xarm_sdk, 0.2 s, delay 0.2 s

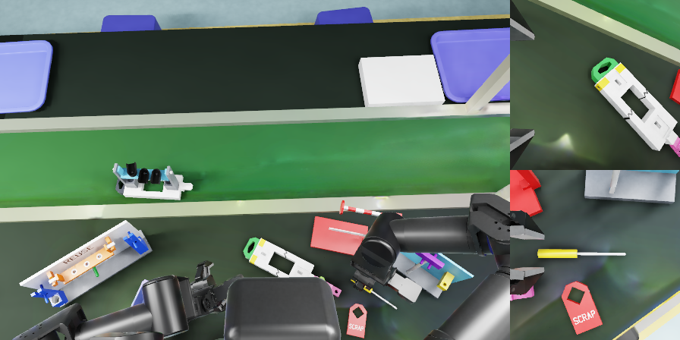R 228 -267 71, -6 -9 -99, -83 56 0, 36. L 214 149 93, 41 -20 -89, -87 -38 -31, 98. Camera 76 23 1252, 38 2 -92, 1 -100 -2
right.set_servo_cartesian([227.9, -266.6, 71.2, 179.8, -6.3, -124.2])
right.set_gripper_position(284)
left.set_servo_cartesian([213.9, 149.2, 93.4, -160.6, -19.5, -72.8])
left.set_gripper_position(783)

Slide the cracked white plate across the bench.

right.set_servo_cartesian([227.9, -266.6, 71.3, 179.8, -6.3, -124.2])
right.set_gripper_position(289)
left.set_servo_cartesian([233.6, 126.7, 87.9, -162.1, -16.2, -80.1])
